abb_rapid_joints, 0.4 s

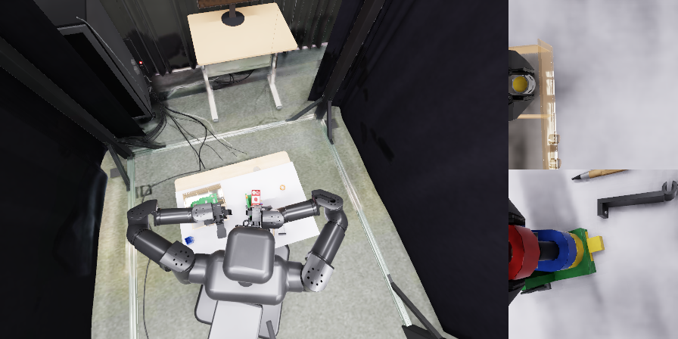R joints -79 -32 111 -135 42 17 81, 296 -17 129, 34 4 -94, -7 100 2, 52. L joints -65 65 -108 -137 -39 7 -73, 259 187 50, 7 3 -100, -30 95 1, 20. Camera 66 -6 1294, 38 2 -92, 8 -100 2
T_ROB_R: MoveAbsJ [-79.2,-31.7,110.8,-135.0,42.2,16.9,81.1], vmax, fine, tool0;
T_ROB_R: g_MoveTo 51.6;
T_ROB_L: MoveAbsJ [-64.9,65.4,-107.7,-136.6,-39.2,7.3,-73.3], vmax, fine, tool0;
T_ROB_L: g_MoveTo 19.6;

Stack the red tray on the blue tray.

T_ROB_R: MoveAbsJ [-78.6,-31.6,112.2,-135.4,43.6,17.2,81.1], vmax, fine, tool0;
T_ROB_R: g_MoveTo 10.5;
T_ROB_L: g_MoveTo 12.5;
